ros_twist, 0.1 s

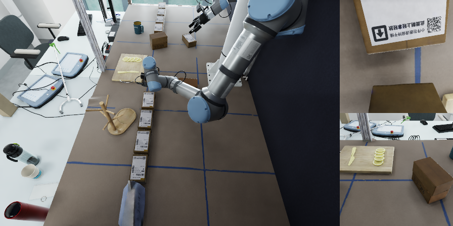R 290 -229 245, 72 -1 -69, -1 -100 0, 88. L 563 181 75, 5 -44 -90, 99 -7 10, 85. Camera 408 1111 1003, 1 -57 -82, -100 -3 1

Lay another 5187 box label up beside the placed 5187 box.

right_twist: {linear: {x: 0.000, y: 0.000, z: 0.000}, angular: {x: 0.00, y: 0.00, z: 0.00}}
right_gripper: {position: 0.088}
left_twist: {linear: {x: 0.001, y: 0.006, z: -0.002}, angular: {x: 0.00, y: 0.00, z: 0.00}}
left_gripper: {position: 0.046}
